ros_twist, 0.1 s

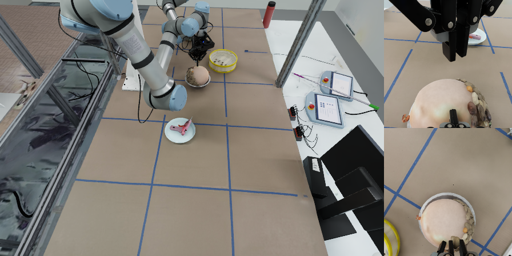R 397 -60 230, -5 6 -100, -84 -54 1, 13. L 391 -3 146, 5 -71 -71, -100 -7 0, 0. Camera 422 -1139 995, -3 58 -82, 100 6 0

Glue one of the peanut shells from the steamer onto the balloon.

right_twist: {linear: {x: 0.003, y: -0.002, z: -0.044}, angular: {x: 0.00, y: 0.00, z: 0.00}}
right_gripper: {position: 0.000}
left_twist: {linear: {x: 0.000, y: 0.000, z: 0.000}, angular: {x: 0.00, y: 0.00, z: 0.00}}
left_gripper: {position: 0.000}
